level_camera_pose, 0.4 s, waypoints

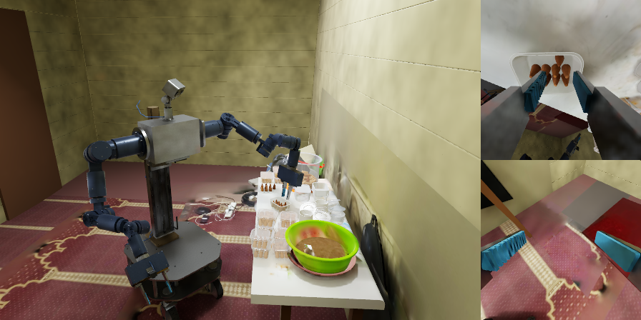R -327 953 1008, 49 68 -55, -76 3 -65, 92. L 253 791 1583, -16 98 -10, 52 -1 -85, 35. Base. Head 36 38. Camera 872, 0 34 94, 100 0 0
R418738502549568445424503435092 L563698646484598490552499415035 B500500500 E500500

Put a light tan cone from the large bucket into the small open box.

L567693651485598490550499413034 B500500498 E499500
